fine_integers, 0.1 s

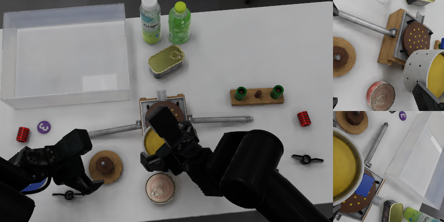R 460 22 144, 49 41 -77, 65 -76 1, 99. L 427 175 94, 22 -59 -77, -94 -35 0, 107. Camera 217 14 1034, 33 -1 -94, -3 -100 0
45962,2164,14421,-25886,-9530,-9378,9881,42739,17489,9399,21697,-15109,7708,10660

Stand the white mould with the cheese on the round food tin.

40594,2670,12152,-25782,-9414,-9438,8458,45126,13595,10213,21793,-15376,7493,10656
